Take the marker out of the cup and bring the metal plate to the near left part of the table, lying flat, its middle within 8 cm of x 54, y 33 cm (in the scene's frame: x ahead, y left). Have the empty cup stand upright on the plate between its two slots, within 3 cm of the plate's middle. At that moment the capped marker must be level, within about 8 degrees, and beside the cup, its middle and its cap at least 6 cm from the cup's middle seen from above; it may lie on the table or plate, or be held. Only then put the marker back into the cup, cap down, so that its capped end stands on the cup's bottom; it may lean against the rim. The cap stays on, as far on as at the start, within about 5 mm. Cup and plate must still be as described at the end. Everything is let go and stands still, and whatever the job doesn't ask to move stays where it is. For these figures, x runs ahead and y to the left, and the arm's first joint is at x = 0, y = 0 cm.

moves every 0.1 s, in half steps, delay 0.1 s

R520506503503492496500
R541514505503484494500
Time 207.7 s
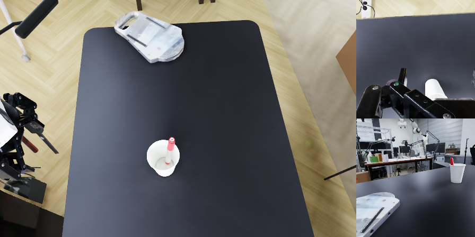C563 R429633297508600503499498600089e309535285

R568524509507474487492
R586530513510468485492
R587530515511468487494
R594530516511466487494
R600530518511464487494
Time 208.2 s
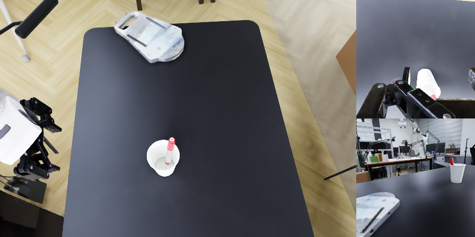C563 R439637298516599507484495599080e317533284

R597528517511466487495
R601530517510464485495
R603530516510464485495
R601530515510466485500
R602530514510464484494
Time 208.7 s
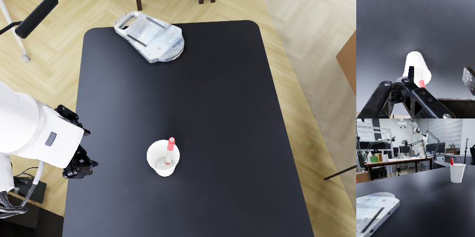C563 R455643301521596518464491593069e334531283

R607532514509464482494
R603530511507464483495
R606532512507464483495
R609532513507464483495
R603530511507466483500
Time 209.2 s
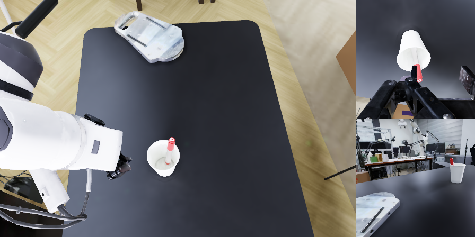C563 R470648303525593529444489582060e351532285

R599540516506464481500
R595546522508460480500
R581544521508464485500
R568544523508468485495
R558542524507472487495
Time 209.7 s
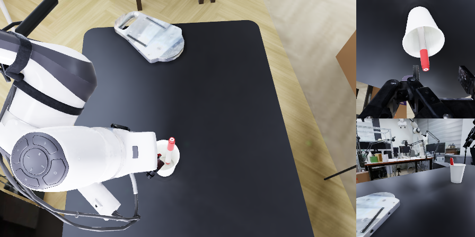C563 R485656307527588538427493568058e367537290

R547536525507474487500
R539530522508476489500
R534522521508480489500
R527512513507486492500
R522508511505488493500
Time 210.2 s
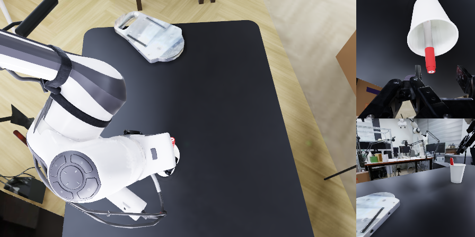C563 R491663310526586544419495558053e377542292

R517508511505490493500
R516508514505490493500
R514510513506490495500
R515512512504490495500
R515508510504490495500
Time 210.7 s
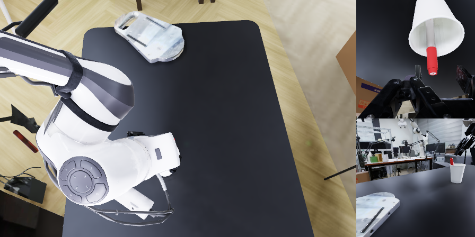C563 R492666312526585547416496554053e380544292

R514504509504492495500
R512498505504494495500
R511496503504496495500
R509494504504498495500
R509494504
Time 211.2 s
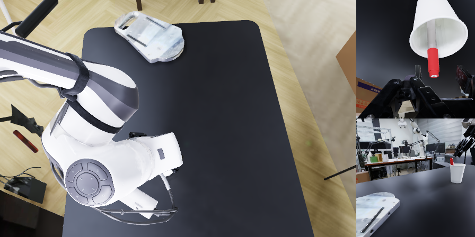C563 R493667313526584547415497552053e381545292

R506494503
R508494503
R508494503
R508494503
R508494503
R508494503
R505496502
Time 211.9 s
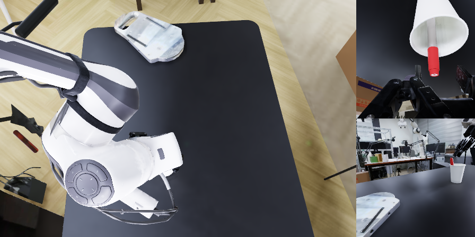C563 R493667313526584548414497552053e381545292

R503498501
hold
hold
hold
hold
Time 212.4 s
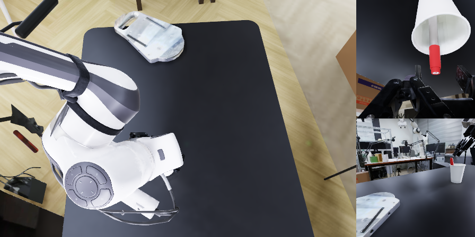C563 R494667313527583549414498551053e382545292

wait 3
R497506499499500498500
R495514498500500496500
R497522504
R501530506
R506538511
R513542516
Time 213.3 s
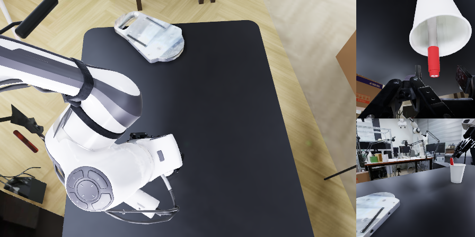C563 R494669315527582551414497550053e383546292

R517536516
R517530511495502498500
R515518503494502497460
R512510498495502496460
R509504495495502496460
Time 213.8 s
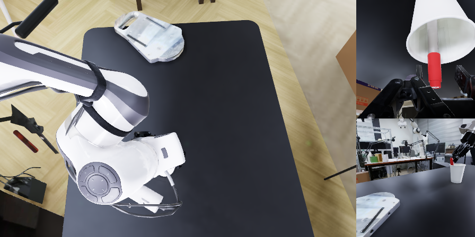C563 R495675318527582551413497550046e386549293

R506502495496502497460
R504500495495502498470
R504502495495502498479
R503502494495502498482
R503502494495502498482
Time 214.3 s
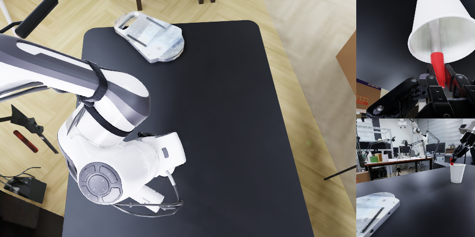C563 R495675318527582551413498550019e387549293

R503502494495502498482
R503502494
R503502494
R503502496
hold
R498482501
R496462502
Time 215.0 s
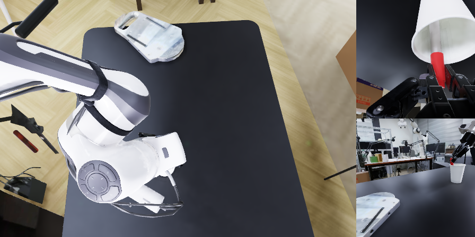C563 R496675317529582549414500550019e387549293

R499432507490502507490
R500406513482504514490
R500394522474504518490
R498394530469504523490
R493406531468504526490
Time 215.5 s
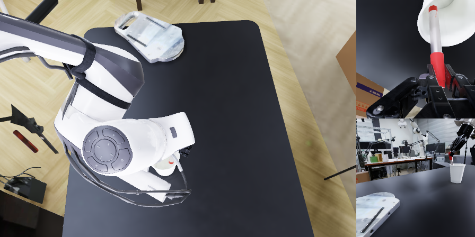C563 R499664319525588540413502549019e383546295

R493418522467506527490
R494438510470508525490
R495450503473508521490
R493470495482508516490
R493486488489508513490
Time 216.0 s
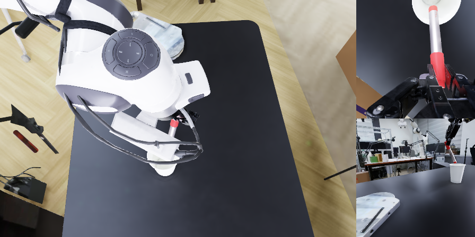C563 R499650325514596523412502548019e379545299

R494498485494506510490
R493504483496506509490
R493504486497506506490
R491502487497506506490
R492500489497506506490
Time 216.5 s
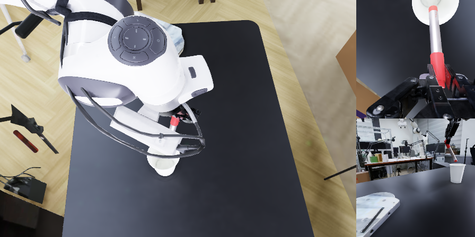C563 R500649325513597520413501549019e379545300

R492500489497506506490
R492500489497506506490
R492500489497506506490
R492500489497506506490
R493500490498504505490
R495500494
hold
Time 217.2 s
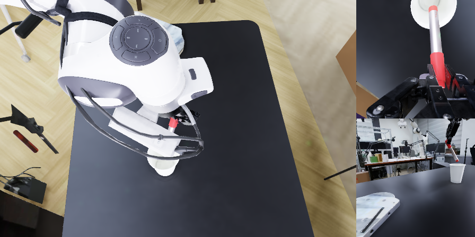C563 R499649324511597519414500550019e379545300

hold
hold
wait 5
R481504503493498504490
R463510506487496505490
R437518513478494509490
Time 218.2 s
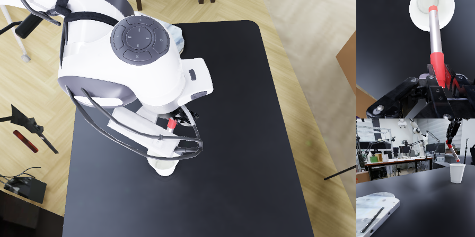C563 R498649324510598517414500550019e379545300

R415526515473494512490
R408526514473494512490
R402528511473492512490
R397530507473492512490
R400530503473492512490
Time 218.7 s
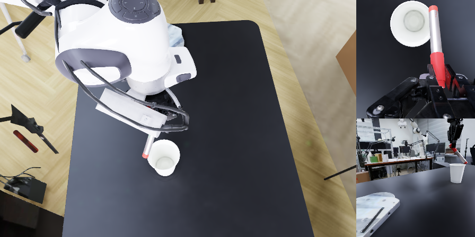C563 R486655327501600499411502546019e377544304

R401536505473492512490
R402542507471492513490
R408544505473492512490
R412552505473492512490
R419560504473492512490
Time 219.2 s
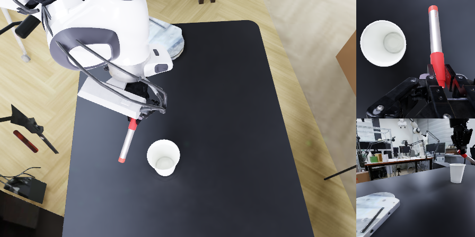C563 R471663329493598479409503542019e374544308

R426566505473492512490
R429572506471490513490
R430576510469490514490
R433576510471490513490
R436580511469490514490
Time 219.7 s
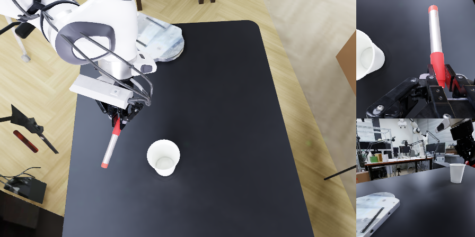C563 R458675329487591460407503536019e375548316

R442582510469490514490
R449578511469492514490
R466578509473492512490
R480574508477494512490
R490566507481494510490
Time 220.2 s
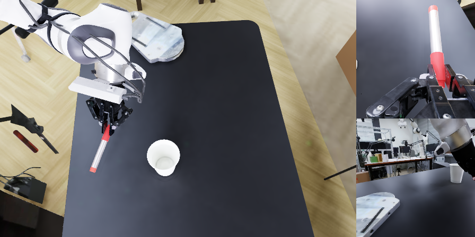C563 R448689330483580442405502531019e379557326

R494556505482496509490
R497542506488496507490
R496534509492498506490
R496528509496498505490
R495524507
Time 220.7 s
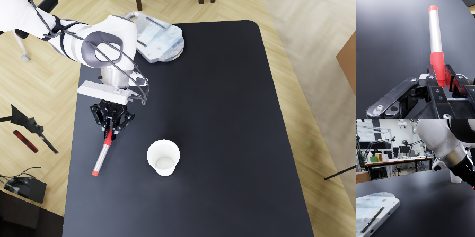C563 R448698330482573434404501528019e383566333

R492524506
R490524507
R490518507
R490518507
R490518507
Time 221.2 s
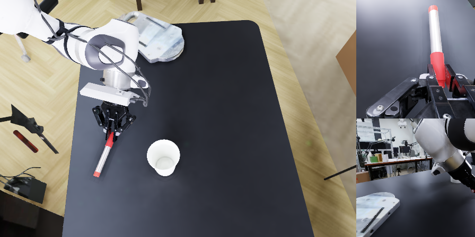C563 R448701330482571432404502528019e385569334

R490516507502500504536
R491514509502500504536
R491510509504500503535
R489508508504500503526
R489508508504500503517
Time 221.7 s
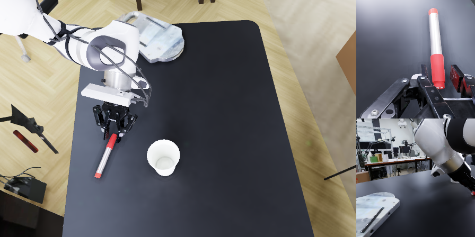C563 R448702330482571432404502528042e385570335

R488508507504500503508
R488508507
R488508507
R488508507
R488508507
R489506506
R492504502
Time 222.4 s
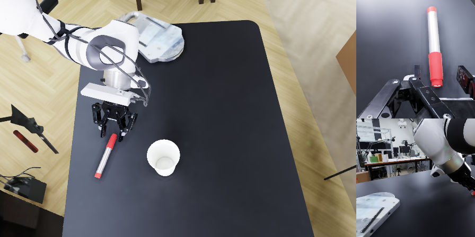C563 R447702331482571432404501527055e385570335

R496502497
R498502496
R498500496
hold
hold
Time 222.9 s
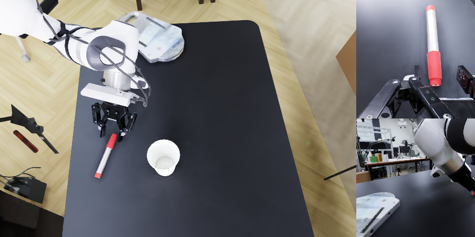C563 R447703331481572433404500528055e385570334

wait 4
R498478505504502500500
R502458512508502498500
R503428539515506494500
R500406565521510493500
R491418586523512492500
R482440595522512495500
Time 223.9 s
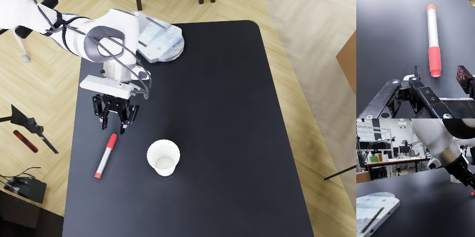C563 R450695337483577438404502529055e384566332

R479466597520512496500
R481486598519512497500
R488494601517510498500
R492496606517510498500
R496500579512508498500
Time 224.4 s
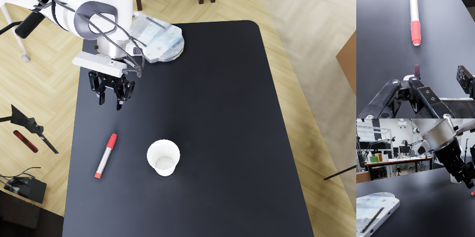C563 R447688354483584449406502534055e381561330

R497502581512508498500
R497506585512508498500
R499508600516510496500
R500508611518510495500
R500508615518510495500
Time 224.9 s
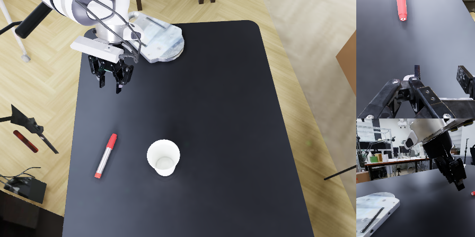C563 R446686369484589457408502539055e380562331

R500510615517508493500
R501510617517508493500
R501512617518508495500
R499510618518510495500
R503512587512508498500
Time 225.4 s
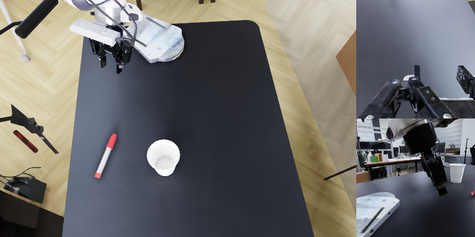C563 R445685387486594468410501543055e380564334

R503512587512506496500
R502514594514506497500
R499512609516508496500
R498512616518508495500
R497510619518508495500
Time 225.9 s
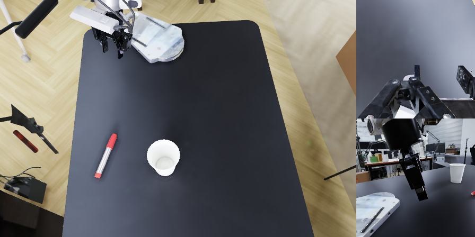C563 R445684402488596476412500547055e381568337

R497512619518508495500
R499514589512506496500
R500514590512506496500
R498514596514506497500
R497512610516506496500
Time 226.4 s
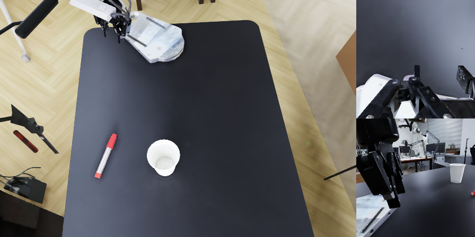C563 R445683418491598485414500551055e381573341

R496512617518506495500
R496512622518508495500
R496514622518508495500
R497516624520508494500
R495520624520506494500
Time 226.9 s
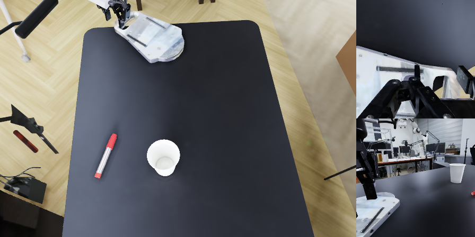C563 R444682436494600496416497555055e381581346

R495522623520506494500
R495522593513504495500
R496542574513504495500
R497554558513504495500
R495562550514504497500
